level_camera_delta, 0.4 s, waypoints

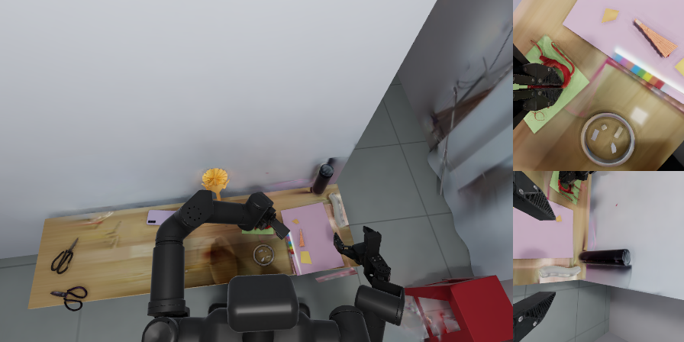R 340 1134 307, -19 57 80, 98 1 22, 108. L 14 1328 373, 0 100 0, -70 0 -72, 7. Camera 1353, -1 90 44, 100 1 0

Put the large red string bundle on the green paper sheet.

L502499501500500500511
